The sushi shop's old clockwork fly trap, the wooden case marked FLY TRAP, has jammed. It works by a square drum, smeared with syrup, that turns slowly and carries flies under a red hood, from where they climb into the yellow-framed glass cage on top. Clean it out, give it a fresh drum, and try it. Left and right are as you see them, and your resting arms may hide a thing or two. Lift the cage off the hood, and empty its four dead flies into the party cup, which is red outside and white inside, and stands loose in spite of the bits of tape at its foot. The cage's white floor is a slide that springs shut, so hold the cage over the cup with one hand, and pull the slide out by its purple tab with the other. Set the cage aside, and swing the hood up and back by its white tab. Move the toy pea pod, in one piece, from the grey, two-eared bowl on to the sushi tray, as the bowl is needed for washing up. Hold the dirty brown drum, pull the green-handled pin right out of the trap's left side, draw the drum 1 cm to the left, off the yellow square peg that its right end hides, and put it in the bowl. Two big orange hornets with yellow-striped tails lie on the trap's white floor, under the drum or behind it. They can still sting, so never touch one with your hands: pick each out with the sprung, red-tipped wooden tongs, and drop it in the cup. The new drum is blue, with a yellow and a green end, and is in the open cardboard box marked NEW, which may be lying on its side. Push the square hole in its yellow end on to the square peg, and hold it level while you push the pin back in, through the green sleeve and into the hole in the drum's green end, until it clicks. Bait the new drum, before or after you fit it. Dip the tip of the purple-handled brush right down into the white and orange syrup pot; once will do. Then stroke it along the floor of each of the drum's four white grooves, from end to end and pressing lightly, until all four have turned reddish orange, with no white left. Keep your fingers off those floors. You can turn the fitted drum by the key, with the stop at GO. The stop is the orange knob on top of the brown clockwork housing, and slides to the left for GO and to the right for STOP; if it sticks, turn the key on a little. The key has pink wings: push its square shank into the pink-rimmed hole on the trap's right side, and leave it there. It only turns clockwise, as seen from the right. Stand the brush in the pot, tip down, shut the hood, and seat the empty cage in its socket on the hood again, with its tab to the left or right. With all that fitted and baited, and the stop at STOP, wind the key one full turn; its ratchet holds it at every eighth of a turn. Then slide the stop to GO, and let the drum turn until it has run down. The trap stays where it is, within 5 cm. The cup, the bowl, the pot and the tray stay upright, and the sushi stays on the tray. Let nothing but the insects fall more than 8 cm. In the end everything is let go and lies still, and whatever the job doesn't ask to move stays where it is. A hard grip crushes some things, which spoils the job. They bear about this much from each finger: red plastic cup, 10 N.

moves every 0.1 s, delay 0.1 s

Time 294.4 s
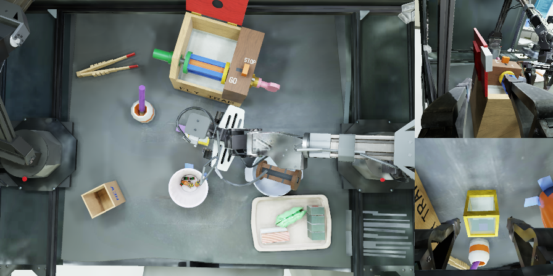C586 R499711264459591511470498405064 L476667348591499459460477411039

L500494500
L500496499
L500497500
L500498500
L500497500
L500498499
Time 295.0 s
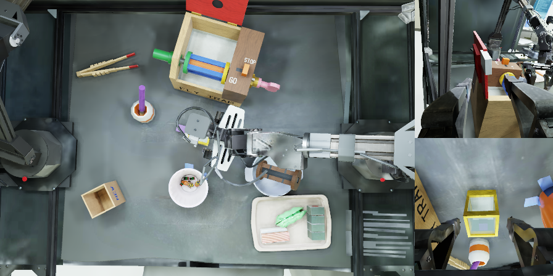C586 R499711264459591511470498405064 L475666348591499459460478411039

hold
hold
hold
hold
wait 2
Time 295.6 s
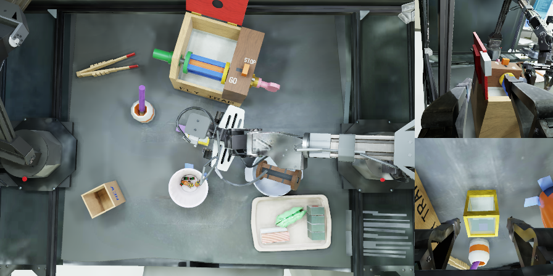C586 R499711264459591511470498405064 L475666348591499459460478411039

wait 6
R496508501 L508500495500500500482
R492516502501499501500 L516499491500501499482
R489522503 L524499489500501499489
R487523504500499501500 L531499487
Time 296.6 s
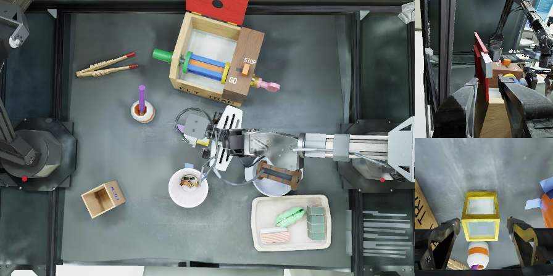C586 R498715264459591511471499404064 L478666348591499460460478411022

R487524504500499500500 L522499491
R485522506500499501500 L511500495
R488512505 L503500497504500499500
R492503504 L499499498507499498500
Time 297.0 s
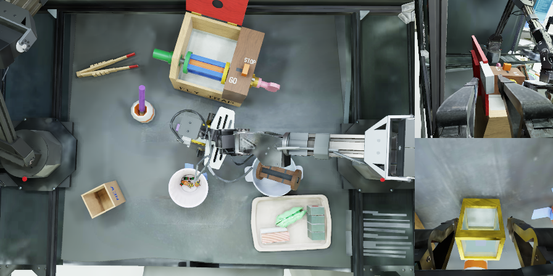C586 R495724264460591510472499404064 L484666344591498458459478411021

R495497503 L498499493512500497500
R496496503 L497499488515500496500
R496497503 L496500486517500495500
R497497503 L496500484519500495500
